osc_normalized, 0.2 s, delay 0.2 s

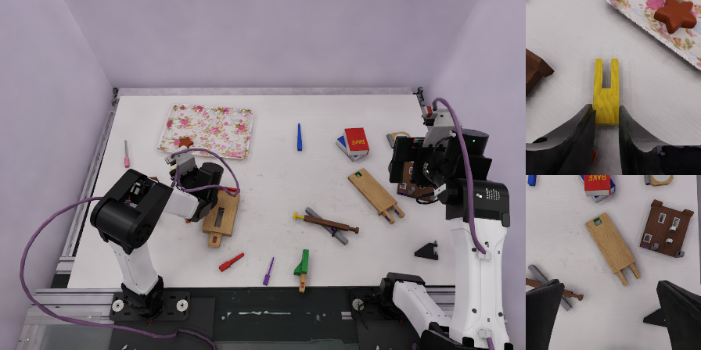R 244 -319 293, 80 0 -60, 0 -100 0, 86. L 372 266 31, 75 58 -33, 61 -79 0, 23. Camera -189 24 952, 53 -1 -85, 0 -100 0

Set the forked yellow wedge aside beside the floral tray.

[0.000, 0.000, 0.000, 0.000, 0.000, 0.000, -0.99, -0.005, 0.000, -0.029, -0.003, -0.001, -0.002, 1.00]
